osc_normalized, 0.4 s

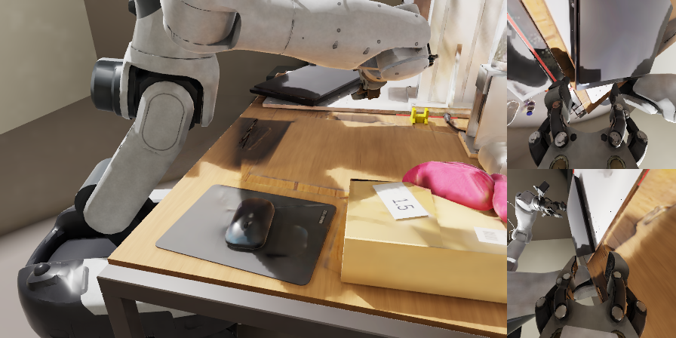R 382 -213 107, 9 88 -46, 17 -47 -87, 52. L 371 266 68, -8 -60 -80, -54 -65 54, 67. Camera 96 -1024 325, 4 89 -46, 100 -6 -4

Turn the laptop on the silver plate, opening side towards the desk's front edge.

[0.000, 0.000, 0.000, 0.000, 0.000, 0.000, 0.13, 0.043, -0.102, -0.063, -0.044, 0.069, -0.207, -0.11]
